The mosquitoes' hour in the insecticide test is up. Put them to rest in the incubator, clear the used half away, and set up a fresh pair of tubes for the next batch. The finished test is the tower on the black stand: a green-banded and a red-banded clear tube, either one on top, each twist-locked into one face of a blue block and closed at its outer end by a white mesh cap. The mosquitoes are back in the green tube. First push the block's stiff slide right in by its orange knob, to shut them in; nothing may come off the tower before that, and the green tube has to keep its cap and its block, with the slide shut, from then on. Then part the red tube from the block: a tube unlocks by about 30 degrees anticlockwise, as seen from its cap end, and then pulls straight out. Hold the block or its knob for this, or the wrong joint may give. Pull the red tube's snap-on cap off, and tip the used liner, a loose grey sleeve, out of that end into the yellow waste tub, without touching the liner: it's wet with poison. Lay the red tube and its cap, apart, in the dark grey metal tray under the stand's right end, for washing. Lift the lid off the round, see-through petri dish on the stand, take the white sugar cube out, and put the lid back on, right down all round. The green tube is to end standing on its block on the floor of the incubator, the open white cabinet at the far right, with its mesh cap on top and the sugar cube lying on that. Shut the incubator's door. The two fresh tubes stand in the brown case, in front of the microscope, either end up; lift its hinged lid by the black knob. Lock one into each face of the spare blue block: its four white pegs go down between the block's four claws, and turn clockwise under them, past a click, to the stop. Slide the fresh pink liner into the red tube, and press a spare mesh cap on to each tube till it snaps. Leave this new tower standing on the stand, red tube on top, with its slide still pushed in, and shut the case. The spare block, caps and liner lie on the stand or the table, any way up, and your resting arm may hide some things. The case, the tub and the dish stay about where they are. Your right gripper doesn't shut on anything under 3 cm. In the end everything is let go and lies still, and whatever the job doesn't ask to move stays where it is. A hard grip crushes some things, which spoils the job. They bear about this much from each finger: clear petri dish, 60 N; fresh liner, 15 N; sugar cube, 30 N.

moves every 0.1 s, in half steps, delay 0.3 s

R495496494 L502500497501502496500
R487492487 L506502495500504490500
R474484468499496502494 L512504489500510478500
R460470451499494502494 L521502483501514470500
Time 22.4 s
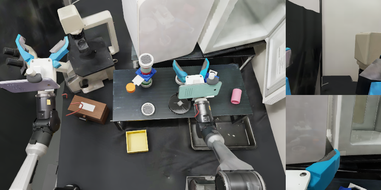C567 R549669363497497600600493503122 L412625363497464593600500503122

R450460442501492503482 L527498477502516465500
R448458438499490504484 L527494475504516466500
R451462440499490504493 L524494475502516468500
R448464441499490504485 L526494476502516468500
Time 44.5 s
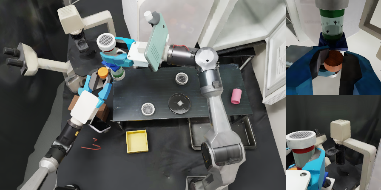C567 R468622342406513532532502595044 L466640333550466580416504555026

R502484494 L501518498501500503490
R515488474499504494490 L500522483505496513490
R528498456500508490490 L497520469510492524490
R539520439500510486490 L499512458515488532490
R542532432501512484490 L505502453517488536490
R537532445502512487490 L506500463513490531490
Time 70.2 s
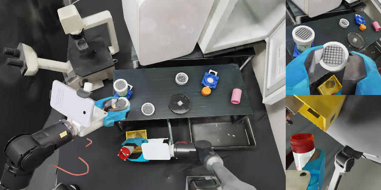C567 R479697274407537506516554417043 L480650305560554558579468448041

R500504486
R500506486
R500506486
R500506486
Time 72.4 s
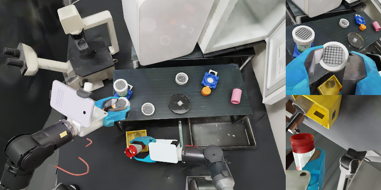C567 R490692275417553518516553417043 L480650305560554558579468448041

R570508540516520472490
R562506540515518474490
R570506540514520473490
R579508544515520471490
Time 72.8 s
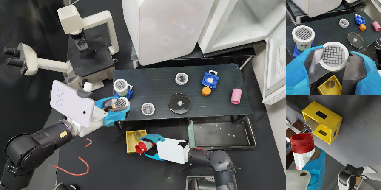C567 R500696278428564528518555419043 L480650305560554558579468448041

R579508544514522473490
R582508539512522472490
R588508538513522470490
R582504536512520472490
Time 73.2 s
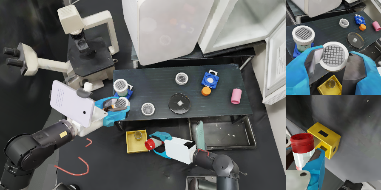C567 R512699282442573537519556419043 L480650305560554558579468448041

R586502534511522473490
R592500531510526471490
R584496530510524475490
R589494529510526475490
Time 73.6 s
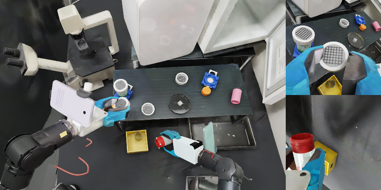C567 R522703284454579541519554418043 L480650305560554558579468448041

R598492530511530473490
R590488527511526476490
R594486525511528476490
R601482525510532475490
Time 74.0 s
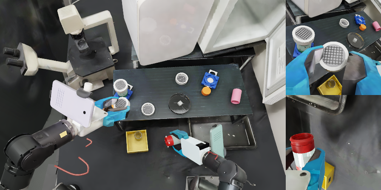C567 R534705285469583546516552416043 L480650305560554558579468448041

R592480521510528475490
R598478523510530478490
R609476525510534478490
R600474527512530479490
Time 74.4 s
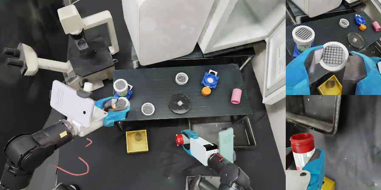C567 R545706285483586548510550414043 L480650305560554558579468448041

R603476526508528481490
R610478526507528483490
R606478526507526486490
R610480526506526487490
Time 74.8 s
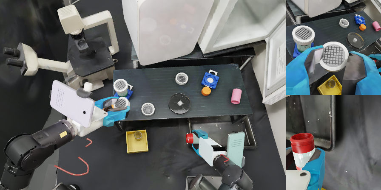C567 R557706286495587550499550413043 L480650305560554558579468448041

R612482528507524490490
R601482530507520490490
R602484531508520491490
R608488532507522493490
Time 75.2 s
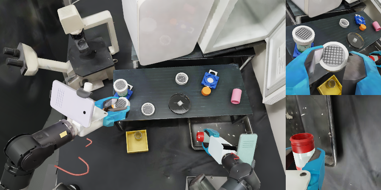C567 R570707287502588548488548413043 L480650305560554558579468448041

R592486528507518493490
R596488529507518493490
R601492530506518495490
R606494533506520495490
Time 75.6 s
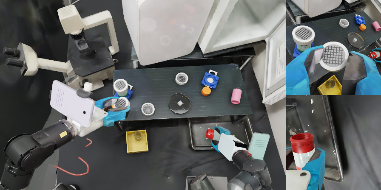C567 R581708290504588548479547414043 L480650305560554558579468448041

R605494535506520492490
R590500532507518490490
R576502530507516490490
R561510524505512489490
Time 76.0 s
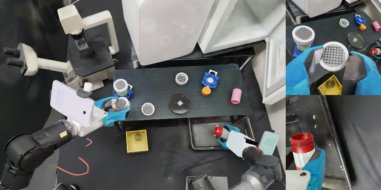C567 R591711293503588547471545416043 L480650305560554558579468448041

R548514518505510489490
R539508514505506489490
R529510510504506491490
R528512509504504491490
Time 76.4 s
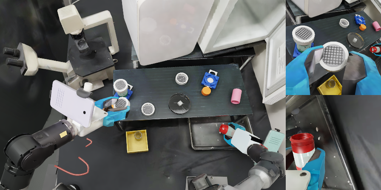C567 R598715296506588547467546418043 L480650305560554558579468448041

R529512507502504489490
R529510507502504489490
R527508506502506489490
R526508508503506492490
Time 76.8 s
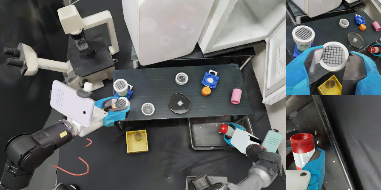C567 R598718296506588548467547418043 L480650305560554558579468448041

R526510508503504492490
R527504506503504492490
R527498506502504489490
R527496504501504491490
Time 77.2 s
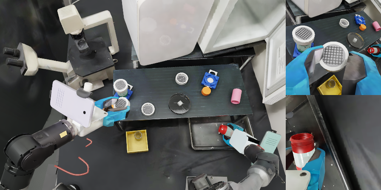C567 R598720296506588548467547418043 L480650305560554558579468448041

R525496502501506491490
R525496502501506491490
R525496502501506491490
R521496502500504493490
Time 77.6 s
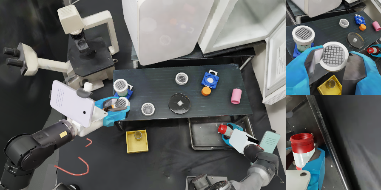C567 R598720297506587548467548418043 L480650305560554558579468448041

R514496500
R506496502
hold
hold
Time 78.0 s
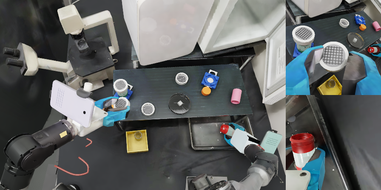C567 R601720297510587548467549419043 L480650305560554558579468448041

hold
R503498499
R503498499 L508504498
R502498501 L515508496499502502490
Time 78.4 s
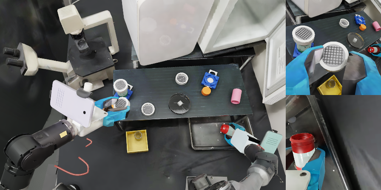C567 R601720297510587548467549419043 L480650305560554558579468448041

L537522489498504503490
L555536479496508507490
L569546477496510507490
L572552476496510509490
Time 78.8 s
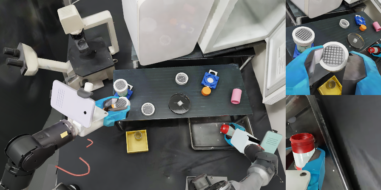C567 R601720297510587548467549419043 L482650305560554558579469447041

L571552478496510509490
L572550476496508509490
L572550476499508509490
L574550473499508509490
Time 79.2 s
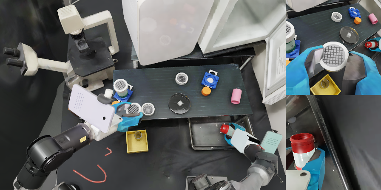C567 R601720297510587548467549419043 L494657301562558553577472442041

L550536480498506506490
R500498500500500500522 L550536480498506506490
R500498500500500500522 L556540478500506507490
R500500500500500500517 L568546474502508508490
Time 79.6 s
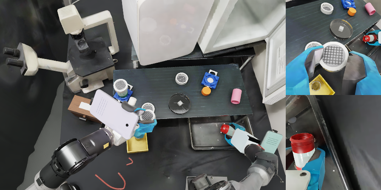C567 R601720297510587548467549419043 L505664297561561550575475439041

R495506497 L550538480501506506490
R493500496 L548538482501506506490
R495492497 L557540480501506506490
R493486496 L567546476502506508490
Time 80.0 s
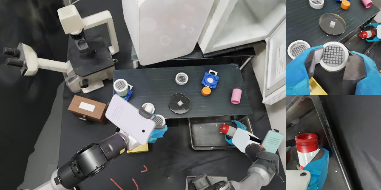C567 R602719297511587549467550420063 L515670293561563548573477436041

R494468498 L572550476502506508490
R494450501 L573546477503506507490
R497448501 L562532484505506503490
R494448498 L563530485505506503490
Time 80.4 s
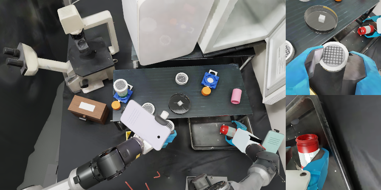C567 R602718297511587548467549419063 L524678290560566546572481433041

R492448494499498497500 L566532484505506503490
R491454492 L559528487505504503490
R490458486496498495500 L561534488505504503490
R488460482495498494500 L564538491505506503490
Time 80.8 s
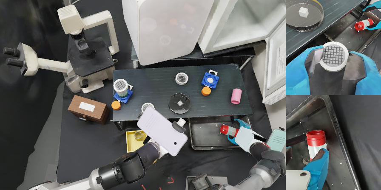C567 R601710297511587548468549419063 L535685288559567545570485430041

R490464483496498492500 L558532493506506502490
R488464482496498492500 L561532495508506503490
R486462481495496489500 L565534501508506503490
R487464484495496489500 L559528502508506503490
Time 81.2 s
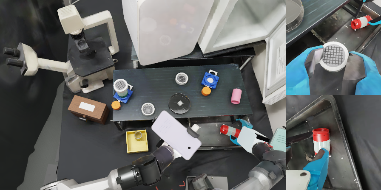C567 R600703294514588546470548418063 L545693286559568544568488428041

R487458484495494487500 L562530508508506503490
R485452483495490482500 L566532513508506503490
R486456485496490485500 L556524514508506503490
R482446490496484481500 L557524519509508504490
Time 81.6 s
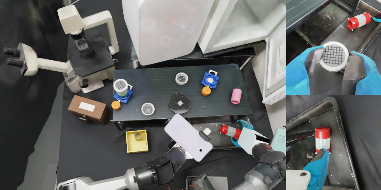C567 R598697291519588544477547415063 L556701288558568545566492426041

R478436497497476476500 L561522524512508503490
R484450499499480480500 L544512518511506502490
R483450510499476480500 L534516518508506503490
R479448520497468479500 L534516521508506503490
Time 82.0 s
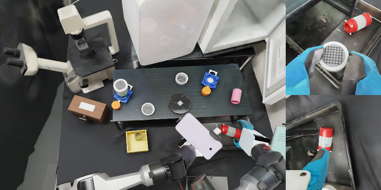C567 R596689290524586544488548413063 L566706291559567545564495423041

R476442532497460476500 L531520519506506502490
R476444539498456474500 L522526515504504501490
R471454546498456474500 L511530512
R468464551499456477500 L509530511
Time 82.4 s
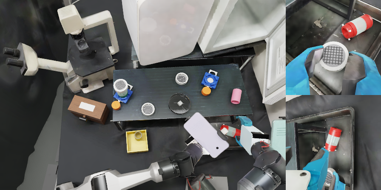C567 R593681293526584548508548412063 L572710293559566546561499421041

R466472554499458477500 L505534511
R466474557500458476500 L502540511
R460478560504458473500 L499538512
R457480560506458473500 L499532512
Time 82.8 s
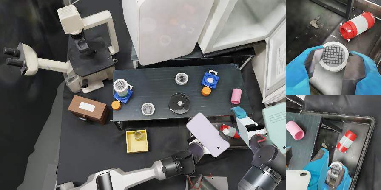C567 R587673300524580555536545418063 L575715294561565545560499420041

R451484558505458475500 L496518509
R445490557505458475500 L494508508
R439494555504458476500 L494502505
R436494556504458476500 L494500505
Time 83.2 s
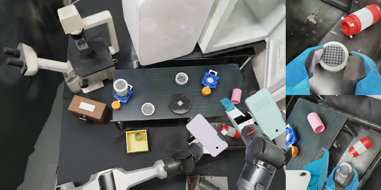C567 R578670309520576562560540431063 L575721295560566545560500420041

R459498540501472484500 L494500505
R463498537500474486500 L494500505
R464494539500476486500 L494500505
R462490542500474486500 L495500504
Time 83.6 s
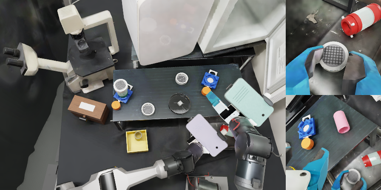C567 R567670317514573567579533448063 L575721295560565546560500420041

R473486533502482489500 L496500502
R480488530502484489500
R481492528502486489500
R481492528501488491500
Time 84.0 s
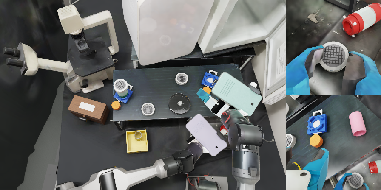C567 R561670321509574566586527457063 L575721296560565546561500420041

R485492526503490492500
R487490523503490492500
R489492519502492494500
R489492519502492494500
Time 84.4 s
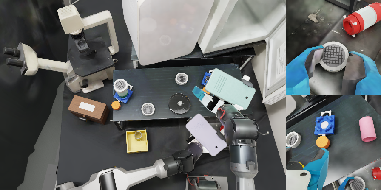C567 R558670324508574567590524463063 L575721296560565546561500420041

R489492519502492494500
R490494518502492494500
R495494514502494494500
R499494512502496497500
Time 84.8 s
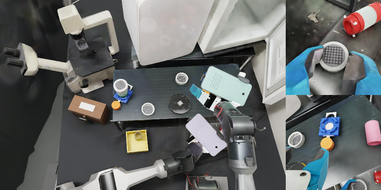C567 R555670326506574567592522467063 L575722296560566546561500421041

R500494510
R502496508
R500496510
R500496510
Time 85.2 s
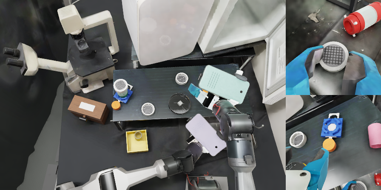C567 R555670326506574567593521469063 L575722296560566546561500421041

R500496507
R499496504
R501496503
hold
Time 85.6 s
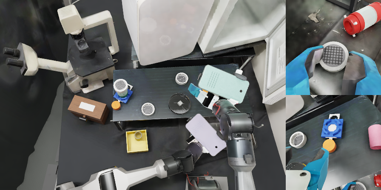C567 R555669327506574567593520469063 L575721296560566546561500421041

hold
hold
hold
L500500500500500500516
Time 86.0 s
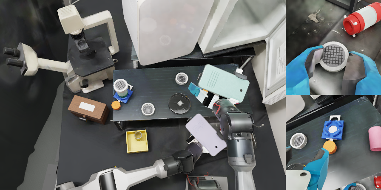C567 R555669327506573568593520470063 L575721296560566546561500421041

L500500500500500500516
L500500500500500500513
hold
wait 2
L497492498
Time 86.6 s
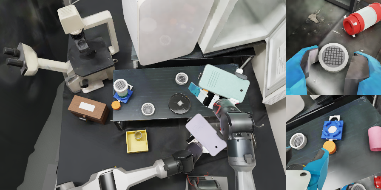C567 R555669327506573568593520469063 L575721296560566546561500421056

L495482497
L492460494
L490442490
L484432482
L479430474497500501500
L466442460
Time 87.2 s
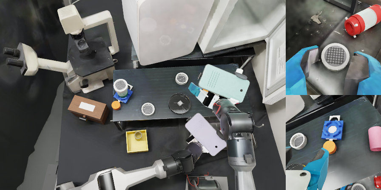C567 R555669327506573568593520469063 L573717296559566547562501421056

L455458448495500504500
L446466441494500505500
L440470442494500505500
L448480455494500505500
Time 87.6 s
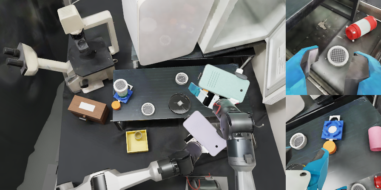C567 R555669327506573568593520469063 L567705293558566547563501422056

L446476469493500503500
L439474476493502503500
L439474480493502503500
R496502499501498498500 L436470491495502504500
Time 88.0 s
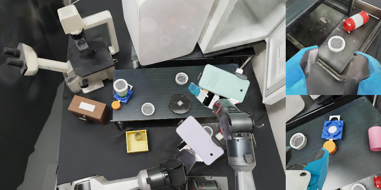C567 R555669327506573568593520469063 L558699286557568546563501422056

R492502497501496496500 L432466497
R491502496 L437472501
R482506488502492494500 L437470503
R475508483504488491500 L433470506
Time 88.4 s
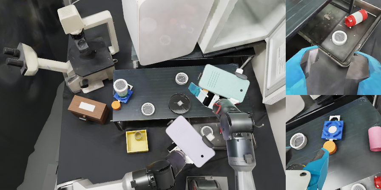C567 R555669328506573568593520470063 L547692284557569544562499422056

R476508482504488491500 L442476504496504502500
R471506478506484487517 L438474506497504501500
R466506475507482486517 L435472507
R465508474507480486507 L438474506500504500500
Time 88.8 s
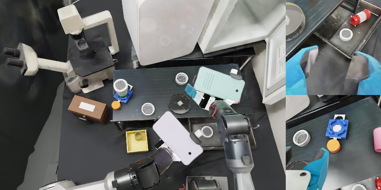C567 R551670326504572569596517476063 L536684286557569544562499422056

R465508474509480487530 L435472507
R466508475509480487529 L432472507503502499500
R465506474509480487515 L428470509
R479504481507486490500 L451482505
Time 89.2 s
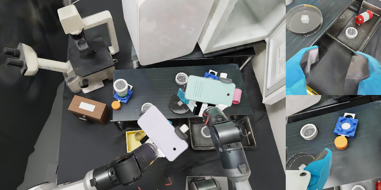C567 R544671323501570571599510488094 L526678288558568544561499421056

R482504483506488492509 L451482505500502500500
R484504484507490493509 L447482507501502498500
R481504485506488492500 L441480508
R487504487506492492500 L455482506
